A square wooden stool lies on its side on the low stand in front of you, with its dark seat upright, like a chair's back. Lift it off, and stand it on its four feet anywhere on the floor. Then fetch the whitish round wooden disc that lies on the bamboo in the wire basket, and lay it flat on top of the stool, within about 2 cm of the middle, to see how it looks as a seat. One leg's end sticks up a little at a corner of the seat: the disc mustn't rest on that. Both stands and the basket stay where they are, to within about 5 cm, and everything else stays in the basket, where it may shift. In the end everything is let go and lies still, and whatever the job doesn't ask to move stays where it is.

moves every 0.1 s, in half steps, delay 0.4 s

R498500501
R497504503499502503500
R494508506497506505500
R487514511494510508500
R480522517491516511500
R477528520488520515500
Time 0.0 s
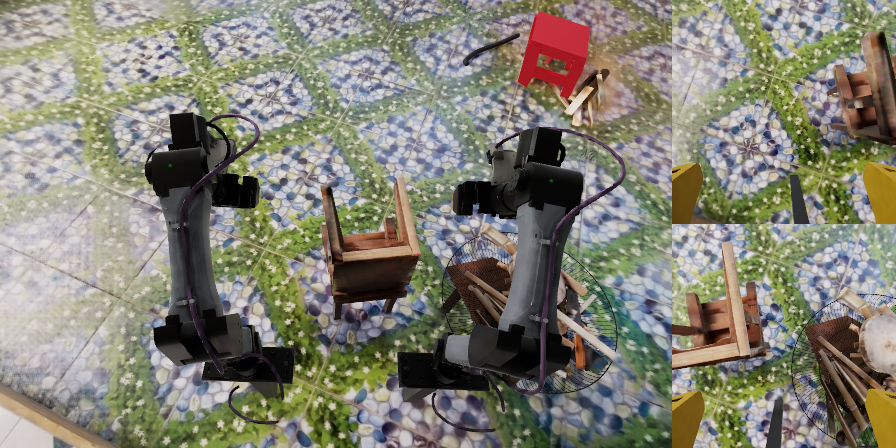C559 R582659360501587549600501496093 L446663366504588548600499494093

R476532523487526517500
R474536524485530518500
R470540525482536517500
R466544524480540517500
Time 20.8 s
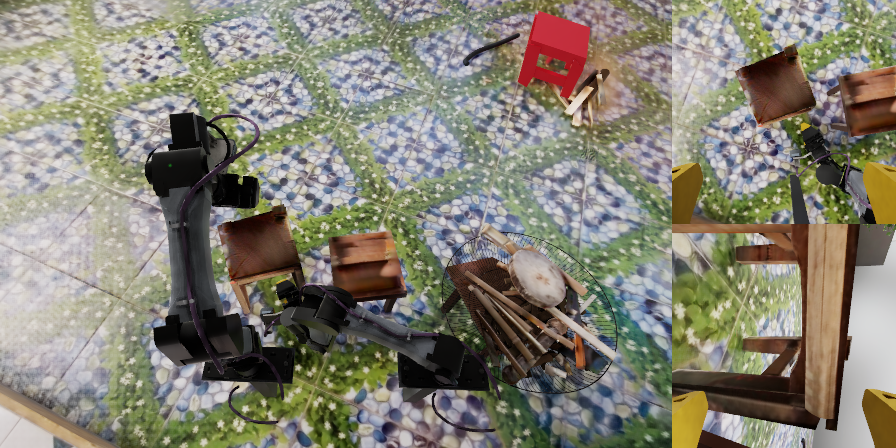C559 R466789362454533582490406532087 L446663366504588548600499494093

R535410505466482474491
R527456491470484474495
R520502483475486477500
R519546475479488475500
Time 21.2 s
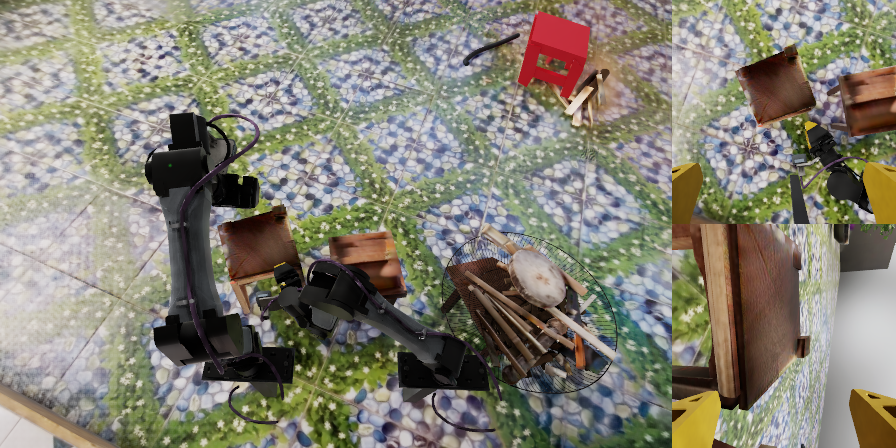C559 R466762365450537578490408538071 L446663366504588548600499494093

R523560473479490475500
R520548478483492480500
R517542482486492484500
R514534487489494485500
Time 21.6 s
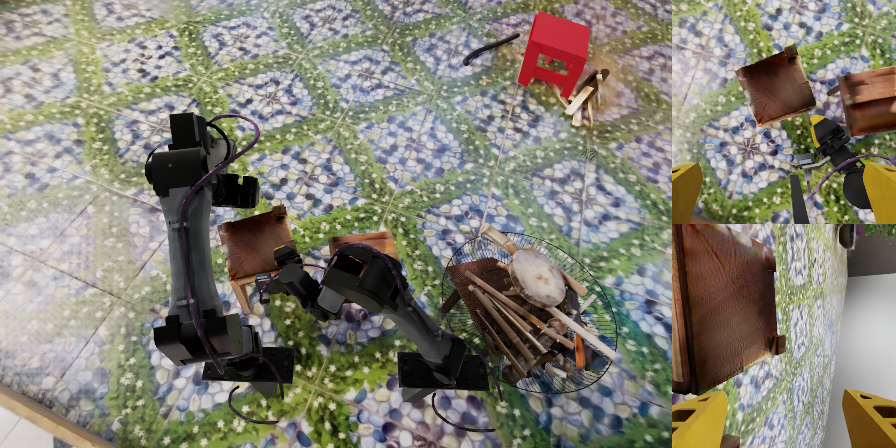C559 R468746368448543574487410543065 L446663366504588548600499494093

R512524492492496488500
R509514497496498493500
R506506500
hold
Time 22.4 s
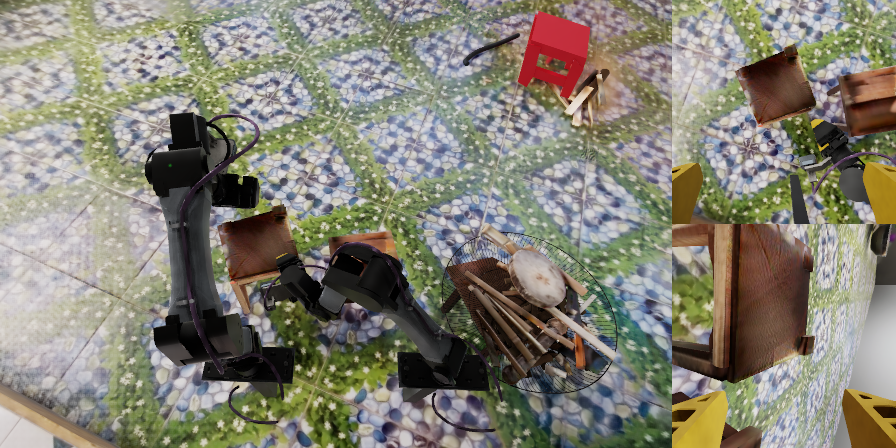C559 R470753365450554568477416549065 L446663366504588548600499494093

hold
hold
R499496503
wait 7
R504496507500504500500
R524494526500510500500
R551490552500520500500
R588486580502530499500
R623478602502542499500
R650468614504550501500
R677458618505558503500
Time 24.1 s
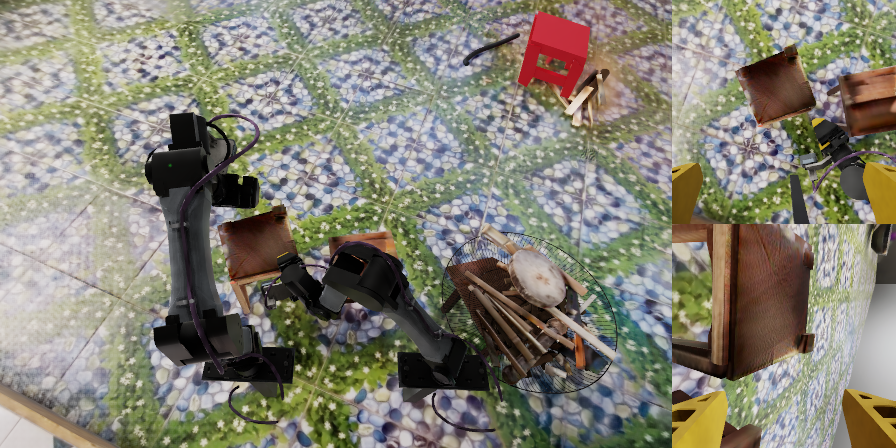C559 R472753367451554569477416550065 L446663366504588548600499494093

R709458611505566503500
R736460598504572501500
R756460578506576500500
R771462552506580498500
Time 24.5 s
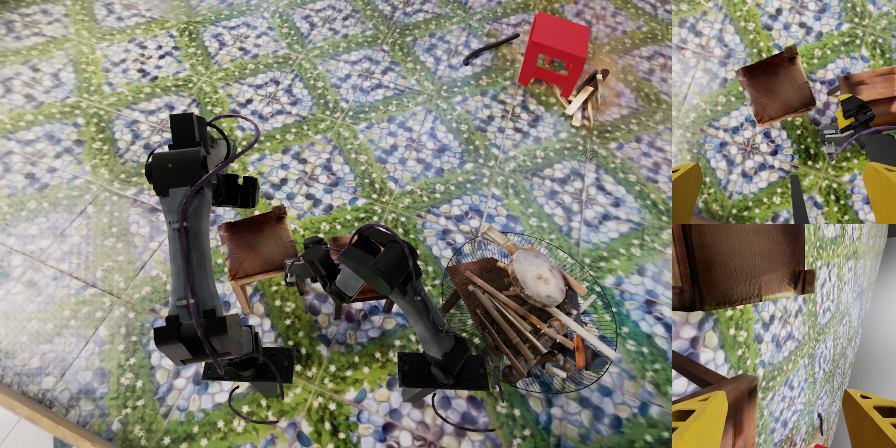C559 R493753383468555577487417554065 L446663366504588548600499494093

R777462520506582498500
R778462491506582498500
R772462461506582498500
R758466434505582496500
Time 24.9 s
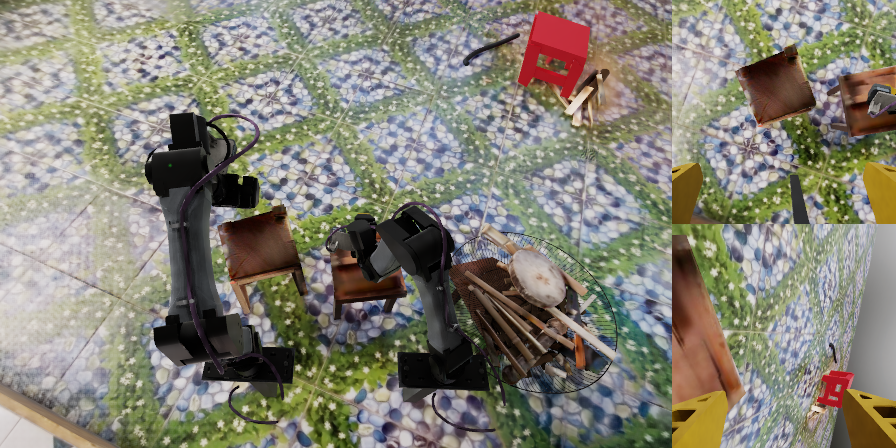C559 R532748399501555584507416554065 L446663366504588548600499494093

R737468409505580496500
R712472390503576497500
R687474378503570497500
R661476372503566495500
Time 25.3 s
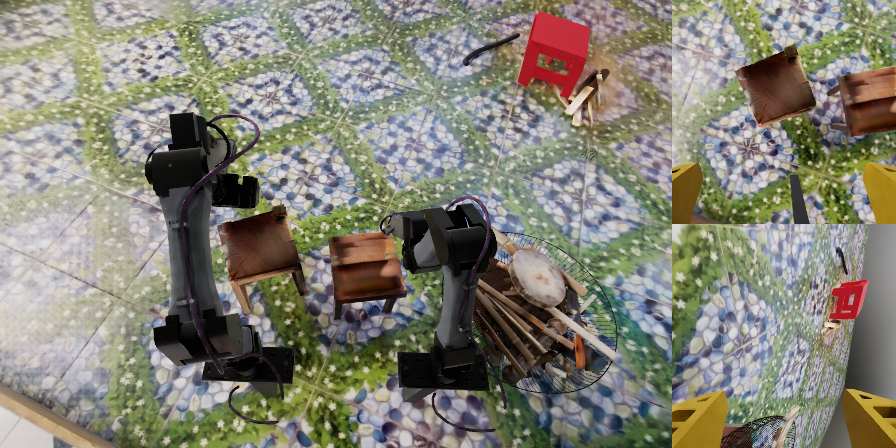C559 R579744397538554575529416546065 L446663366504588548600499494093

R632480373501560496500
R605482384501552496500
R579482402503544497500
R556486422501534497500
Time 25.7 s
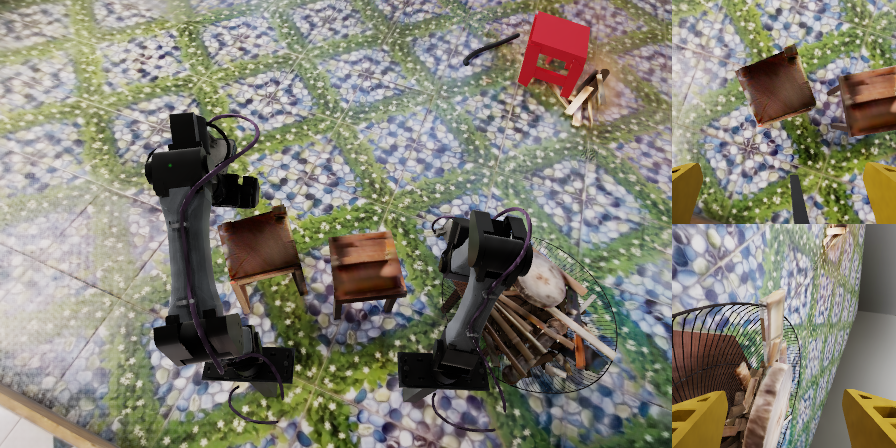C559 R614740380566552554543415530065 L446663366504588548600499494093

R533490447501524497500
R516494471501514497500
R504496486500510500500
R501494491502508499500
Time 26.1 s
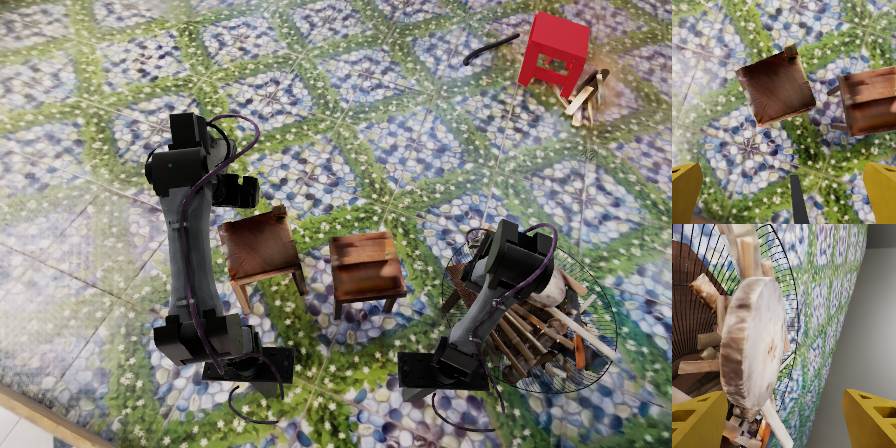C559 R631738362579551534548414518065 L446663366504588548600499494093

R502494493502508499500
R502496493499506498500
R502496493499506498500
R502496493
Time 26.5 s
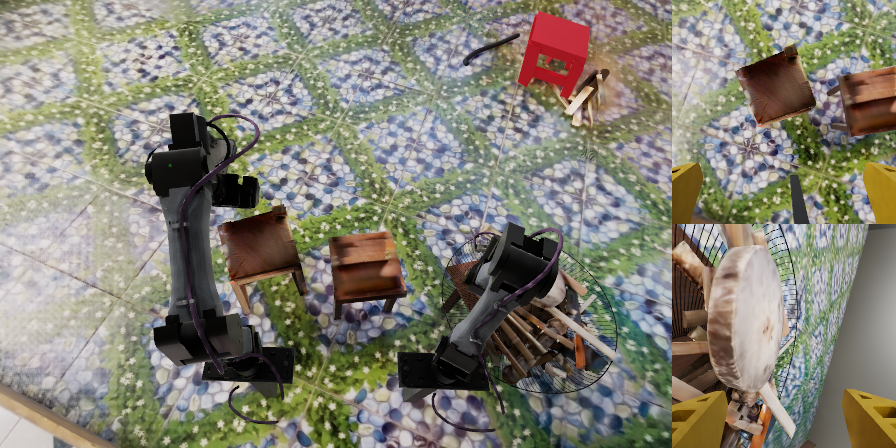C559 R634738358581551530549414515065 L446663366504588548600499494093

R501498496
hold
hold
hold
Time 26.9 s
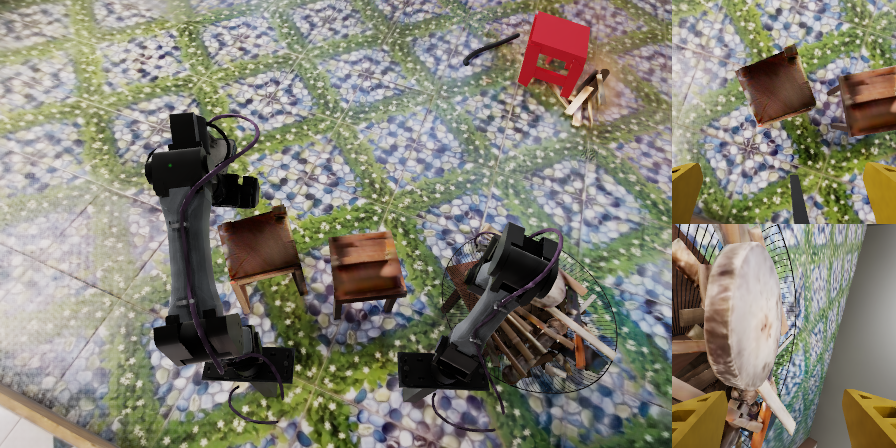C559 R634737358582550529548414514065 L446663366504588548600499494093

hold
hold
R503530503500500500500
R506560504501502502500
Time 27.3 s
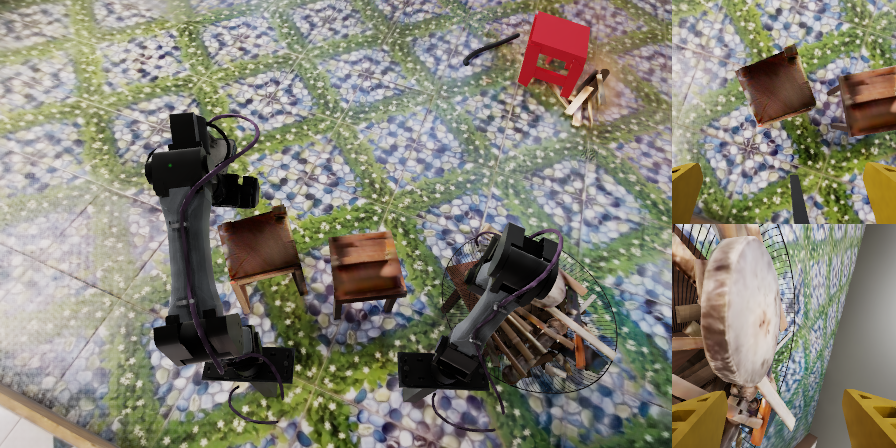C559 R635737357582550527548414513065 L446663366504588548600499494093

R506566506
R515572512502504499500
R525562525511504494500
R533558529515504493500
R532556521513504494500
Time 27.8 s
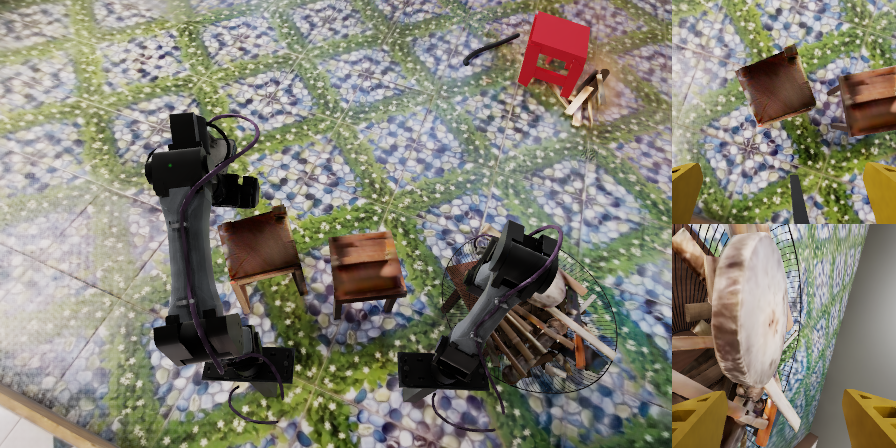C559 R634743356581553525550415516065 L446663366504588548600499494093

R526528514513502494500
R520510516511500494500
R513500514509500495500
R510502511508498497500
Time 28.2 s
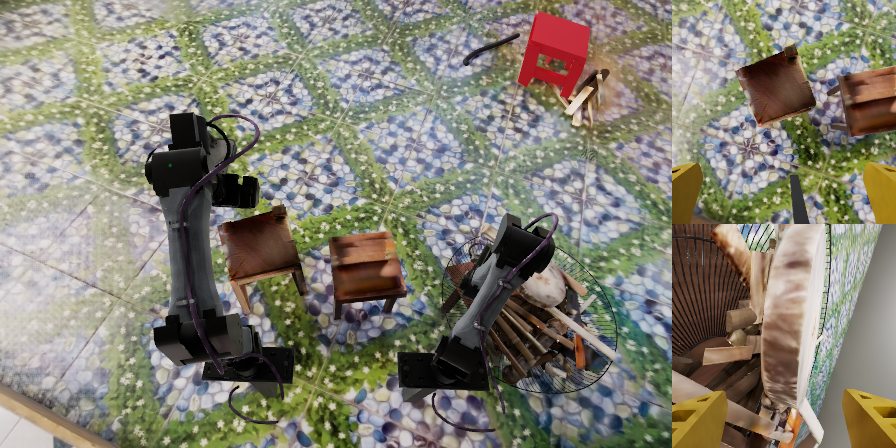C559 R635755357581554523552416517065 L446663366504588548600499494093

R526508514
R541514516
R553520520
R552524523
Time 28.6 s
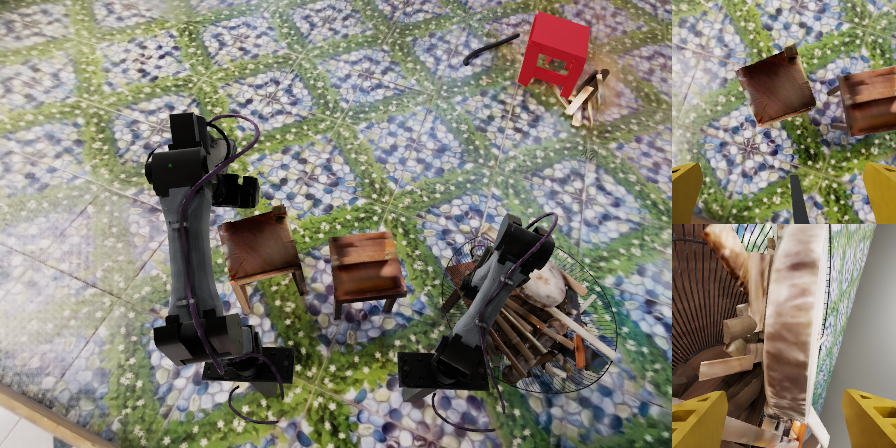C559 R637757358582552524550415514065 L446663366504588548600499494093

R537524521498492501500
R523522518497490503500
R511516513497492503460
R508510510497492503460
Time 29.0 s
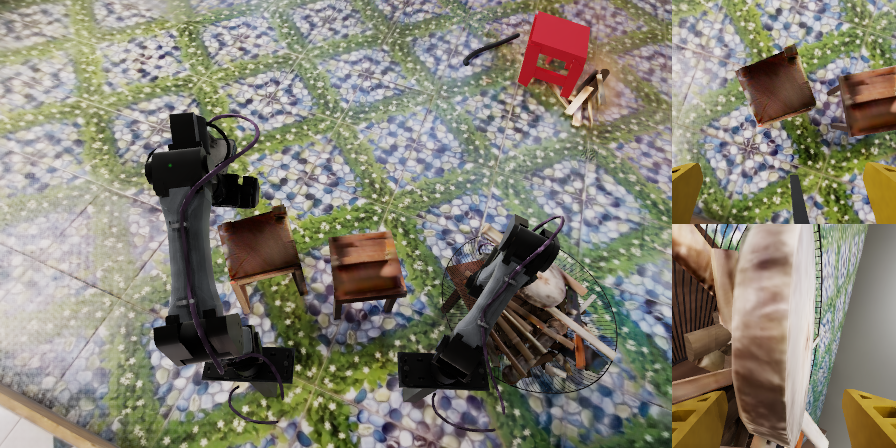C559 R644757359584550523549413509065 L446663366504588548600499494093

R508498510497494503460
R510486509499494503469
R510470509499494503469
R510452511499494503469
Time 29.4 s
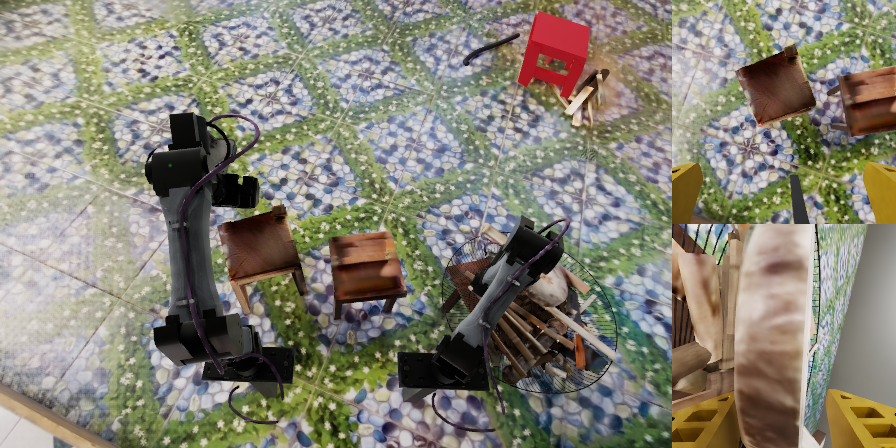C559 R648758361583550523549413510038 L446663366504588548600499494093

R496426508502484493490
R485400507507476483490
R477384506511468475490
R480366517518464466490
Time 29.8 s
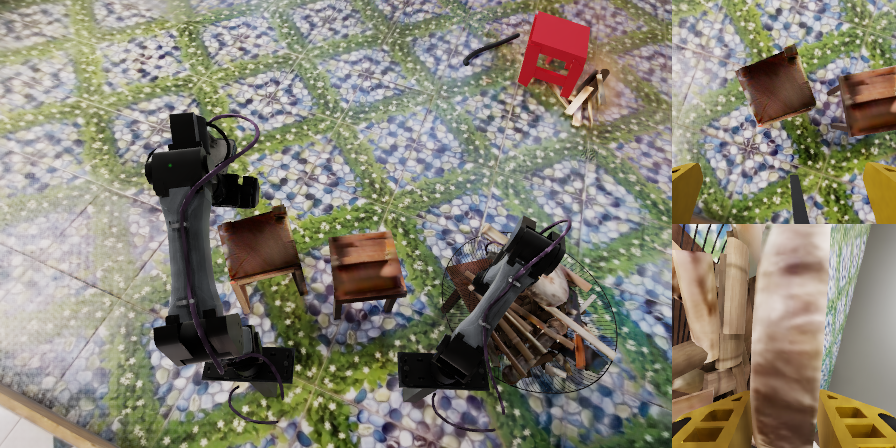C559 R649757361582552523550414511031 L446663366504588548600499494093

R486352526523462463490
R488338534530462458490
R505354540533472461490
R517376545532482464490
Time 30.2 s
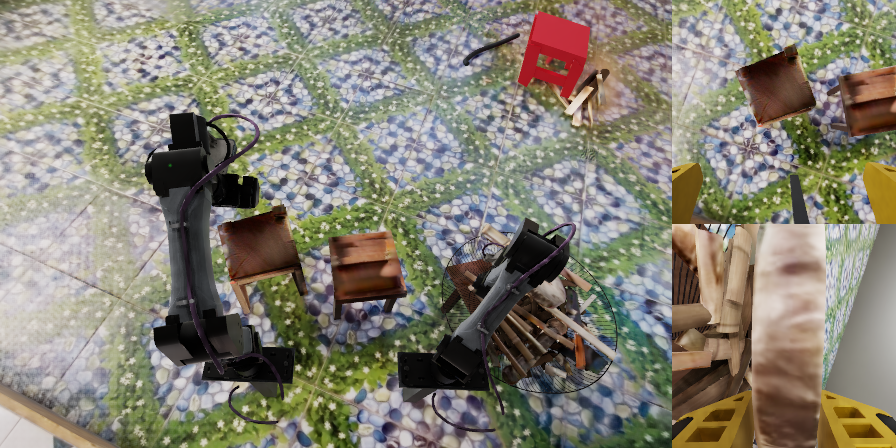C559 R644750357580553528549415520030 L446663366504588548600499494093

R523404543530488471490
R520420533525492475490
R521422531526494476490
R521422531526496476490
